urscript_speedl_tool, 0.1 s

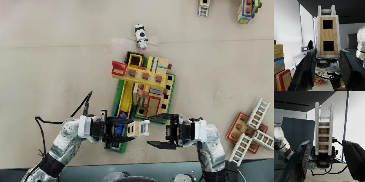R 33 685 123, -85 -53 -2, 3 -10 99, 51. L -14 694 125, 87 -49 -10, -6 8 -99, 31. Camera 928, 0 95 31, 100 0 0

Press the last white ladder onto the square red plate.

speedl(in_tool([-0.014, 0.000, 0.071, -0.02, -0.07, 0.01]), a=5) # right
rq_move(94) # right
speedl(in_tool([0.000, 0.000, 0.000, 0.00, 0.00, 0.00]), a=5) # left
rq_move(255) # left
